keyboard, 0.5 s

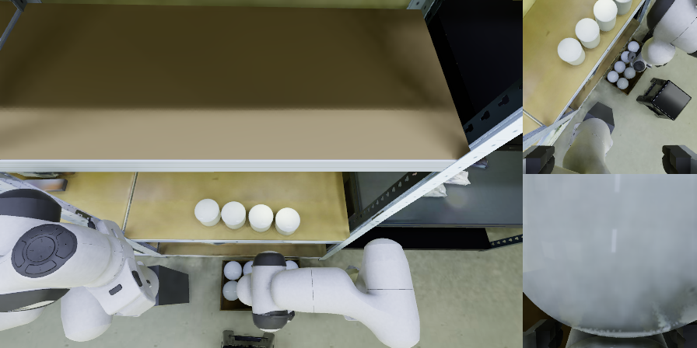R 123 1501 31, 49 87 3, -8 1 100, 78. L -271 650 61, 2 100 2, 58 0 -82, 78. Camera 1092, 1 91 41, 100 -1 0

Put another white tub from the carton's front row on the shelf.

R> d1
